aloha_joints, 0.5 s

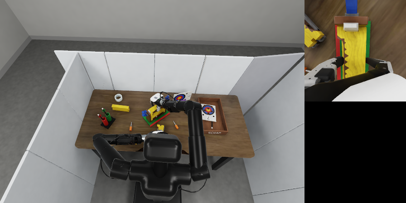R joints -103 -14 131 14 46 11 -15, 535 22 121, -9 10 -99, 79 62 -1, 43, tips -6 109 186, -5 171 180, -14 122 115, -33 124 111, -52 127 109. L joints -32 37 -67 -41 74 -2 -19, 281 -12 108, 44 -25 -86, -16 -97 20, 57, tips 9 103 184, 8 178 179, 17 124 115, 36 124 110, 55 128 108. Camera -186 30 1253, 57 1 -82, 1 -100 -1
[-0.554, 0.648, -1.176, -0.710, 1.287, -0.030, -0.328, 0.54, 0.009, 0.103, 0.184, 0.008, 0.178, 0.179, 0.017, 0.124, 0.115, 0.036, 0.124, 0.110, 0.055, 0.128, 0.108, -1.801, -0.244, 2.287, 0.250, 0.804, 0.187, -0.260, 0.41, -0.006, 0.109, 0.186, -0.005, 0.171, 0.180, -0.014, 0.122, 0.115, -0.033, 0.124, 0.111, -0.052, 0.127, 0.109]

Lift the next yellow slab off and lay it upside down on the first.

[-0.153, 0.871, -0.993, -0.638, 0.950, 0.091, 0.441, 0.62, 0.009, 0.103, 0.184, 0.008, 0.178, 0.179, 0.017, 0.124, 0.115, 0.036, 0.124, 0.110, 0.055, 0.128, 0.108, -1.952, -0.380, 2.217, 0.165, 0.845, 0.087, -0.194, 0.00, -0.006, 0.108, 0.186, -0.005, 0.171, 0.180, -0.014, 0.122, 0.115, -0.033, 0.124, 0.111, -0.052, 0.127, 0.109]
